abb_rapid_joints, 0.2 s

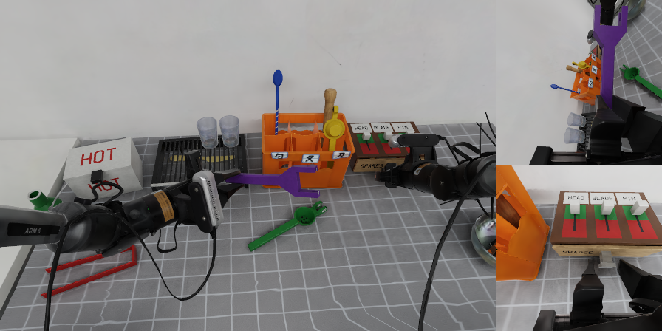R joints 0 118 -54 1 -14 0, 470 -302 33, 70 0 -72, 0 -100 -1, 46. L joints -14 103 -35 47 -55 36, 356 73 162, 59 -77 -26, -53 -12 -84, 18. Camera 11 35 589, 66 2 -75, 0 -100 -3
T_ROB_R: MoveAbsJ [0.2,117.6,-54.1,1.1,-13.9,-0.4], vmax, fine, tool0;
T_ROB_R: g_MoveTo 45.6;
T_ROB_L: MoveAbsJ [-14.2,103.0,-34.9,47.5,-55.2,35.8], vmax, fine, tool0;
T_ROB_L: g_MoveTo 17.7;

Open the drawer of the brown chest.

T_ROB_R: MoveAbsJ [0.2,118.9,-55.7,1.5,-14.4,-0.5], vmax, fine, tool0;
T_ROB_L: MoveAbsJ [-14.7,103.0,-34.8,47.1,-55.1,36.0], vmax, fine, tool0;
T_ROB_L: g_MoveTo 0.0;
